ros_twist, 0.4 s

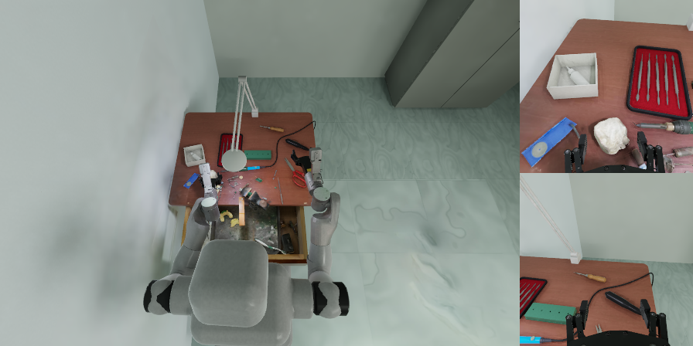R 563 -226 218, 96 15 -25, 16 -99 0, 70. L 512 203 62, 82 19 -54, 22 -98 0, 69. Camera 25 -49 1140, 43 1 -90, 1 -100 -1

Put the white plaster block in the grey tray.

right_twist: {linear: {x: 0.000, y: 0.000, z: 0.000}, angular: {x: 0.00, y: 0.00, z: 0.00}}
right_gripper: {position: 0.070}
left_twist: {linear: {x: 0.036, y: 0.008, z: -0.054}, angular: {x: -0.01, y: 0.00, z: -0.37}}
left_gripper: {position: 0.070}
